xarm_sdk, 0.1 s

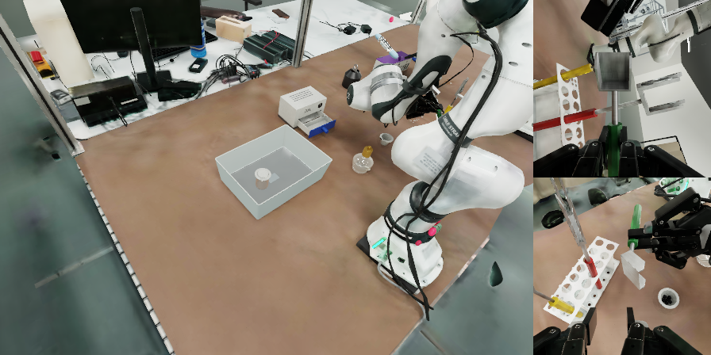R 293 -20 231, -52 32 -79, 53 85 0, 37. L 202 79 214, -53 -83 -14, -32 5 95, 16. Camera -57 1133 788, 48 -45 -76, -62 -78 7
right.set_servo_cartesian([292.7, -20.1, 231.2, 179.9, -37.9, 148.4])
right.set_gripper_position(357)
left.set_servo_cartesian([201.9, 78.6, 213.8, 98.3, -16.7, -35.0])
left.set_gripper_position(154)

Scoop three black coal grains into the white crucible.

right.set_servo_cartesian([292.4, -19.8, 230.9, 179.9, -38.0, 148.4])
right.set_gripper_position(359)
left.set_servo_cartesian([185.8, 83.0, 219.7, 96.4, -29.2, -41.3])
left.set_gripper_position(0)
